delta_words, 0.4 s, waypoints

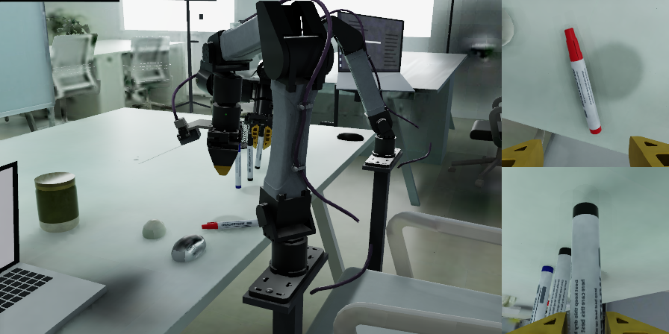R 26 387 1470, -8 78 -62, 99 11 1, 15. L -57 326 1061, -7 100 4, 3 -4 100, 40. Camera 468, 0 29 96, 100 0 0

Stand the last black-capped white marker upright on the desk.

R up 1 near 10 tipnear 6 cw 2 tipright 4 close 15 L right 0 close 1
